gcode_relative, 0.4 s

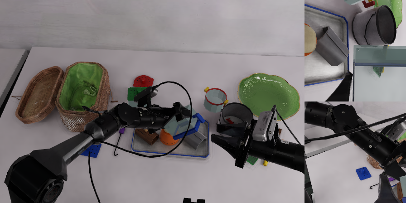R 176 -83 346, 40 90 -18, 89 -43 -15, 32. L 306 14 214, 42 -70 -58, -8 -66 74, 92. Camera -217 56 957, 62 4 -78, 6 -100 0

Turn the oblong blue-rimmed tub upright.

T1 G91 G1 X0.0 Y0.0 Z0.0 A0.0 B0.0 C0.0 S32.0
T2 G91 G1 X-40.5 Y3.3 Z23.7 A-9.6 B4.2 C-1.6 S50.5
